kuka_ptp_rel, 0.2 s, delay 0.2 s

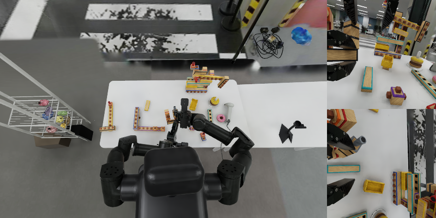R joints -42 -39 61 -110 -104 24 -78, 480 -117 183, 55 -6 -83, -8 -100 2, 69. L joints -43 14 -105 -91 16 57 55, 424 -81 103, 90 -33 -29, -34 -13 -93, 31. Camera 47 22 1337, 37 0 -93, -2 -100 -1

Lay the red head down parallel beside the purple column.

R: PTP_REL {A1 1.28, A2 0.03, A3 0.37, A4 3.72, A5 4.03, A6 -2.86, A7 3.81}
R: GRIP(69.6)
L: PTP_REL {A1 1.52, A2 0.14, A3 4.03, A4 -0.34, A5 2.43, A6 -0.74, A7 0.24}
L: GRIP(0.0)
